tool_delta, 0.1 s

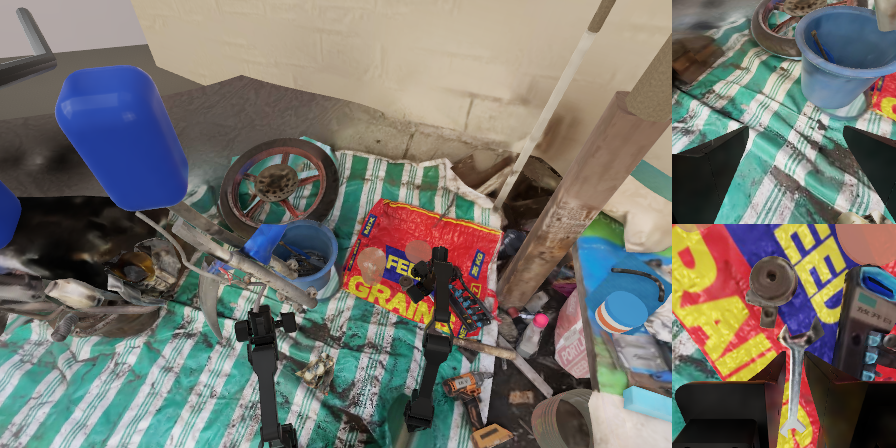R 346 1402 710, -4 97 23, 82 -10 56, 13. L -227 1246 526, -14 65 74, 98 0 19, 86. Camera 1518, 0 81 59, 100 0 0

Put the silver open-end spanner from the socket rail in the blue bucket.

R541473471498515504487 L500500500500500500500
